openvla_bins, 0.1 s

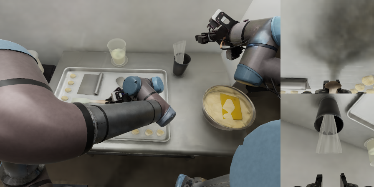R 270 -253 663, -37 -29 88, -89 39 -24, 30. L -174 45 806, -82 27 51, -5 85 -52, 12. Camera 752, -1 -53 -85

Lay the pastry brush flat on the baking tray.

128 128 128 128 128 128 88 128 130 131 128 128 128 0
